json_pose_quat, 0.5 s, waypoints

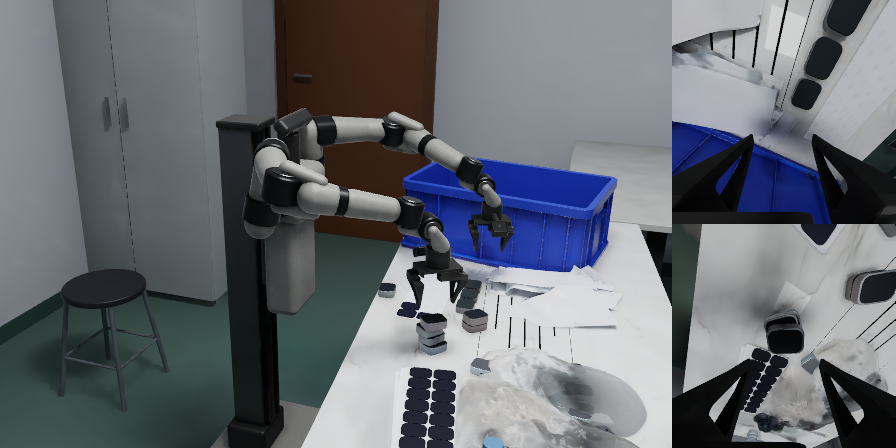R 483 -205 138, 0 -1 -100, 83 56 0, 83. L 552 214 121, 0 0 -100, -94 -35 0, 71. Base. Camera 749 -1682 871, -31 89 -34, 94 33 0
{"right": {"position": [0.483, -0.205, 0.138], "rotation": [0.002, 0.469, 0.883, -0.003], "gripper": 0.083}, "left": {"position": [0.552, 0.214, 0.121], "rotation": [0.002, -0.823, 0.569, 0.000], "gripper": 0.071}, "base": [0.000, 0.000, 0.000]}

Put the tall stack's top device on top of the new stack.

{"right": {"position": [0.482, -0.201, 0.138], "rotation": [0.000, 0.466, 0.885, -0.001]}, "left": {"gripper": 0.072}}
